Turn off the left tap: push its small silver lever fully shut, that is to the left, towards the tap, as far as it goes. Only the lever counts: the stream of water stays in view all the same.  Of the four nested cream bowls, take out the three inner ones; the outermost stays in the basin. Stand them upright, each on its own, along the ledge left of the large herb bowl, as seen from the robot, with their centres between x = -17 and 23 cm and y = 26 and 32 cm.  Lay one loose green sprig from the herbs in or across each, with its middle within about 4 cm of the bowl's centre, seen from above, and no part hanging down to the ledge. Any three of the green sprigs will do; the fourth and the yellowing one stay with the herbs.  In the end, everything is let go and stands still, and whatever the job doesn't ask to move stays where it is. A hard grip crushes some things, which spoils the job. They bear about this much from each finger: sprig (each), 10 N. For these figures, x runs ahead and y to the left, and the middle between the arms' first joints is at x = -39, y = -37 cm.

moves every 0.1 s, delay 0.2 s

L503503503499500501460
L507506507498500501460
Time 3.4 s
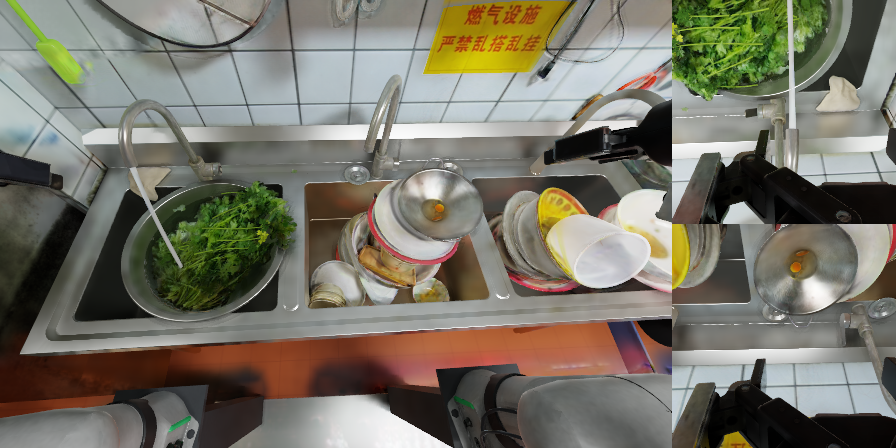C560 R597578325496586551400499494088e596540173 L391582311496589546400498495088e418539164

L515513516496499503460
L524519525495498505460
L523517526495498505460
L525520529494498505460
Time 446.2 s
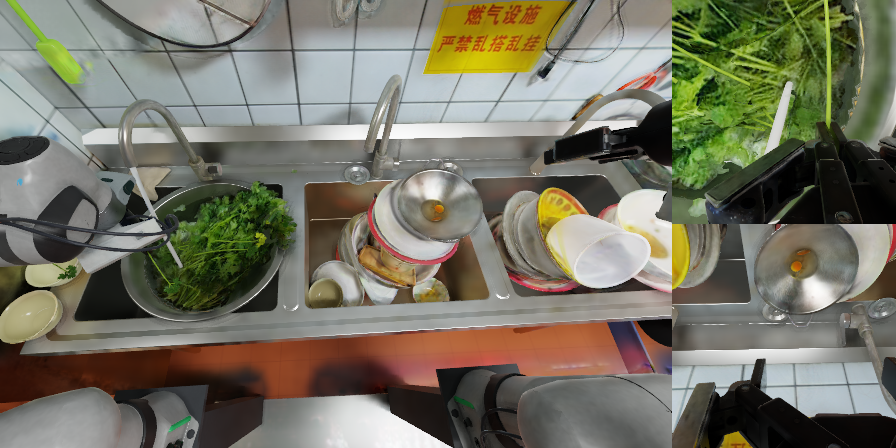C560 R597578325496586551400499494088e596540173 L388656317492600502423495436005e413512232

L490500495
L490500495
L490500495
L492500497
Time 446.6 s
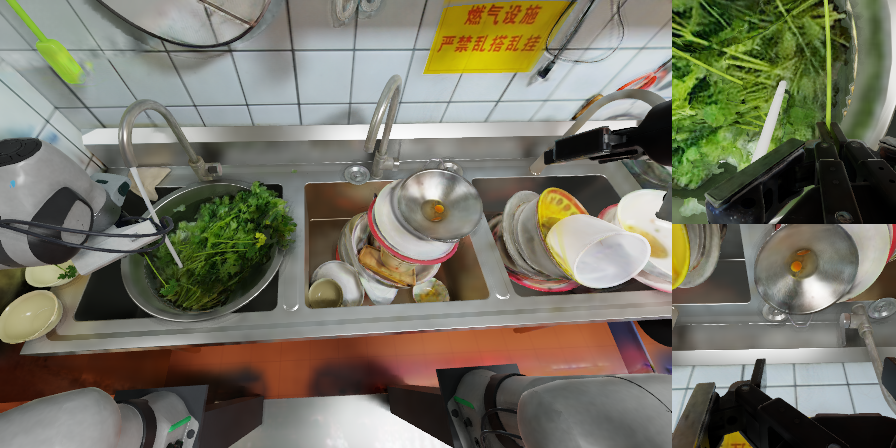C560 R597578325496586551400499494088e596540173 L386656315493600502423495437005e412512232

L494500498
L496500499
L497500499
L497500499
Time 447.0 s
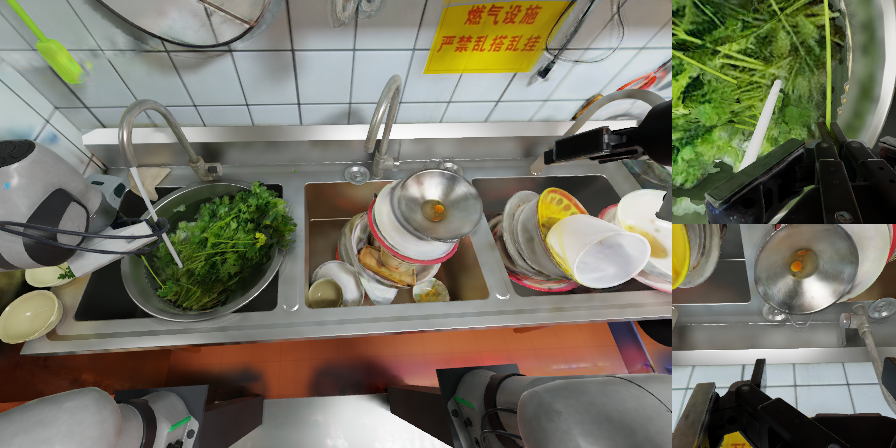C560 R597578325496586551400499494088e596540173 L385656315493600502423495437005e412512231

L497500499
L498500499
hold
hold
hold
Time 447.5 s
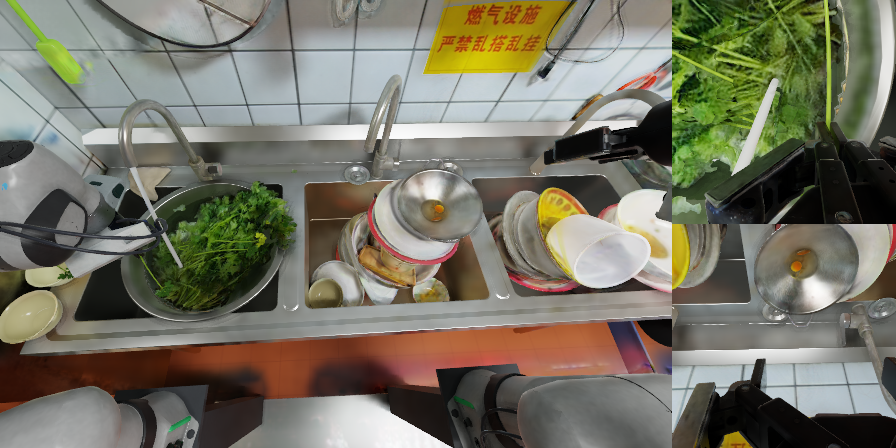C560 R597578325496586551400499494088e596540173 L384656315492600502423495436005e412512231

hold
L497500498
L494500497
L492500496
L490500495
L490500495
L490500495
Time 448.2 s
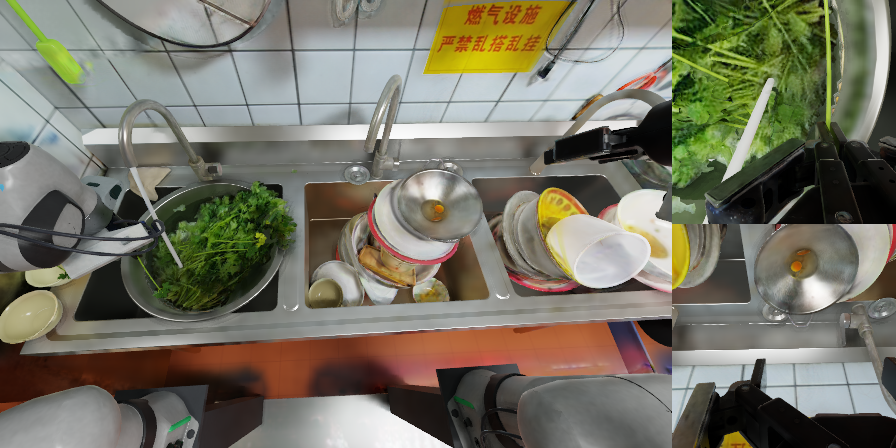C560 R597578325496586551400499494088e596540173 L382656314492600501423495437005e412512231

L491500496
L493500497
L496500498
L497500499
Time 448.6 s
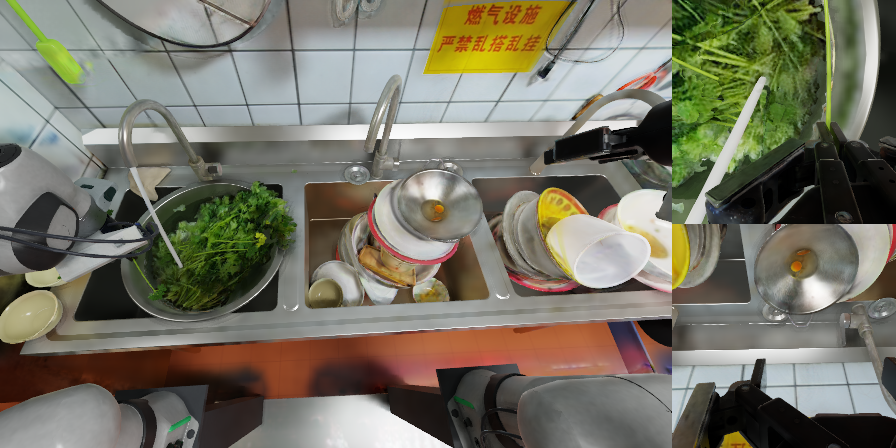C560 R597578325496586551400499494088e596540173 L380656313492600501423495437005e412512231

L498500499
hold
hold
hold
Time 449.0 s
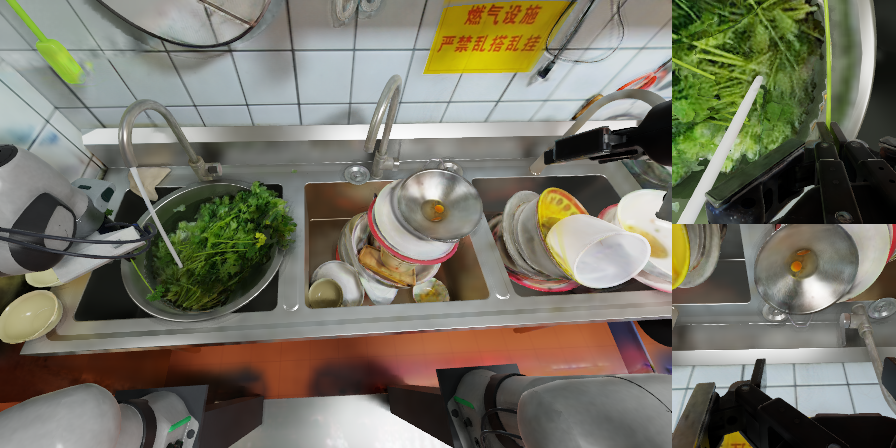C560 R597578325496586551400499494088e596540173 L379656312492600501423495436005e412512231

L502500501
L502500501
L502500501
hold
hold
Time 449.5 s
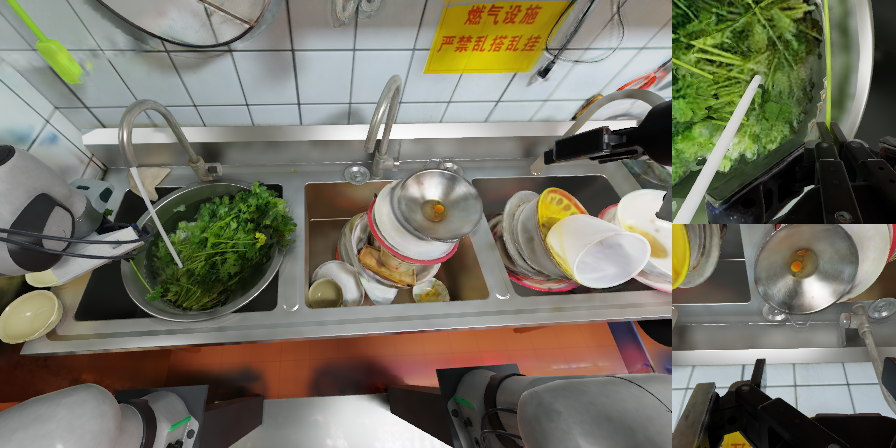C560 R597578325496586551400499494088e596540173 L379656312492600502423495437005e411512230

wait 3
L497500498
L494500497
L491500496
L490500495
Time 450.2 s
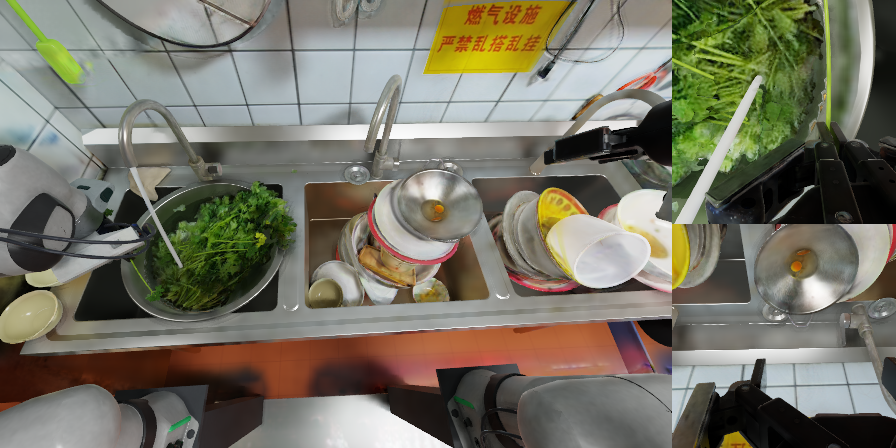C560 R597578325496586551400499494088e596540173 L379656312492600502423495436005e411512230

L489500494
L489500494
L490500495
L492500496
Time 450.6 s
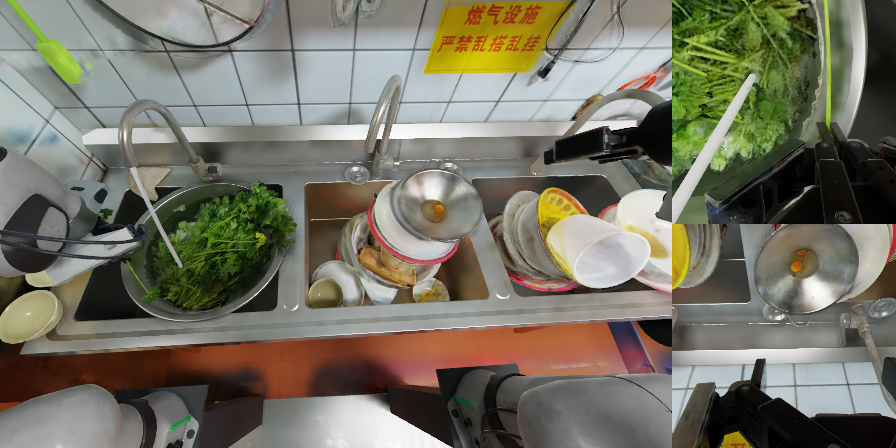C560 R597578325496586551400499494088e596540173 L377656311492600502423495436005e411512230

L494500497
L495500497
L495500497
L496500498
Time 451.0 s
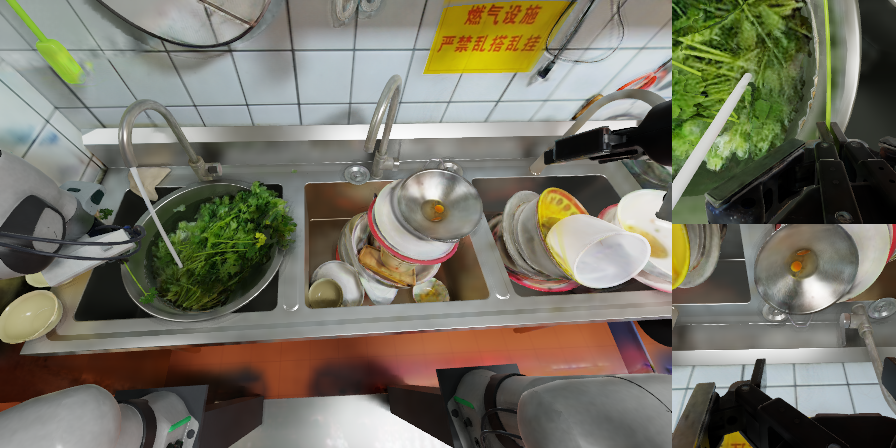C560 R597578325496586551400499494088e596540173 L376656311493600502423495436005e411512230

L497500498
hold
hold
L502500501
